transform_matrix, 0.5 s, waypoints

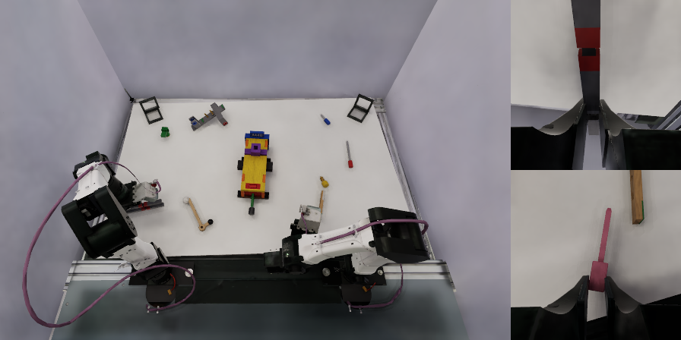R 113 -147 52, 78 -21 -58, -24 -97 2, 17. L 203 453 61, 1 -11 -99, -98 -21 1, 14. Camera -184 -1 961, 51 1 -86, 0 -100 -1
right matrix: 0.570 -0.242 0.785 0.113 -0.127 -0.970 -0.207 -0.147 0.812 0.019 -0.584 0.052; gripper: 0.017
left matrix: 0.214 -0.977 0.008 0.203 -0.971 -0.213 -0.106 0.453 0.106 0.015 -0.994 0.061; gripper: 0.014

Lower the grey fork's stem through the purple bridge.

right matrix: 0.570 -0.248 0.784 0.115 -0.148 -0.969 -0.199 -0.145 0.809 -0.003 -0.588 0.057; gripper: 0.000
left matrix: 0.209 -0.978 0.024 0.208 -0.972 -0.210 -0.101 0.453 0.104 -0.002 -0.995 0.066; gripper: 0.000
